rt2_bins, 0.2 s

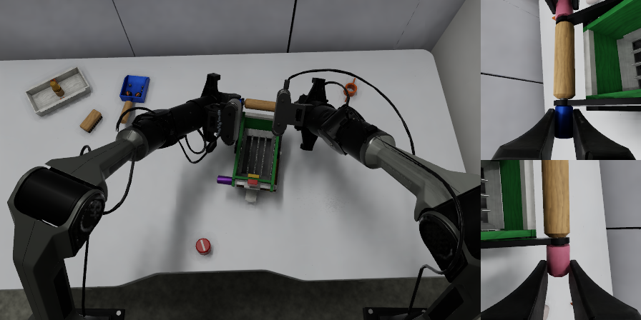R 447 -123 118, 60 24 -76, 80 -15 58, 19. L 469 19 118, 56 -63 -54, -62 11 -77, 17. Camera 9 2 853, 40 0 -92, -1 -100 -1

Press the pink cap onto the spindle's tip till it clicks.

0 127 122 128 128 128 128 255 128 128 128 128 128 128 255
